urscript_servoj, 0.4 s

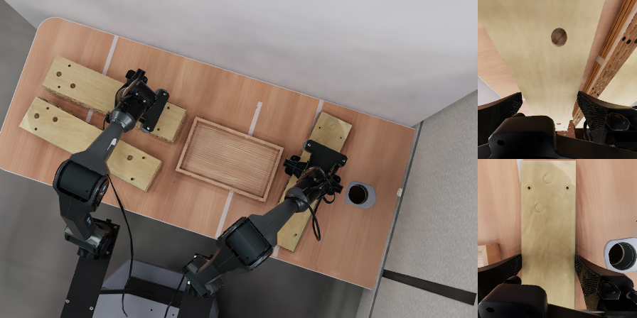R joints -36 113 -68 8 38 -29, 353 -334 23, 25 -2 -97, -13 -99 -1, 91. L joints -9 109 -73 28 62 74, 360 205 75, 3 41 -91, -100 7 -1, 99. Camera 137 -197 1521, 12 4 -99, 33 -94 0
servoj([-0.6224, 1.9635, -1.1804, 0.1476, 0.6713, -0.5055]) # right
rq_move(22) # right
servoj([-0.1596, 1.8941, -1.2802, 0.4809, 1.0860, 1.2895]) # left
rq_move(2) # left

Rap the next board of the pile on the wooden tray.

servoj([-0.6205, 1.9315, -1.2154, 0.1355, 0.7364, -0.4883]) # right
rq_move(125) # right
servoj([-0.1605, 1.8602, -1.3073, 0.4682, 1.1354, 1.3065]) # left
rq_move(0) # left
